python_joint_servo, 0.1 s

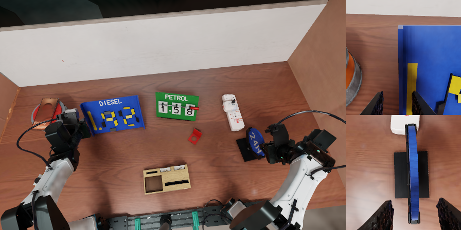R joints -53 76 62 -60 -27 -58, 223 -422 172, 51 7 -86, 15 -99 0, 42. L joints 13 87 44 14 10 5, 429 332 148, 87 4 -50, 5 -100 0, 24. Camera 49 -50 878, 45 -3 -89, -10 -99 -2
right.servo_j([-0.922, 1.332, 1.078, -1.046, -0.471, -1.009])
right.gripper.move(0.042)
left.servo_j([0.220, 1.525, 0.764, 0.236, 0.178, 0.084])
left.gripper.move(0.024)

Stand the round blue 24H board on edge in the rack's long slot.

right.servo_j([-0.898, 1.333, 1.047, -1.004, -0.450, -0.966])
right.gripper.move(0.041)
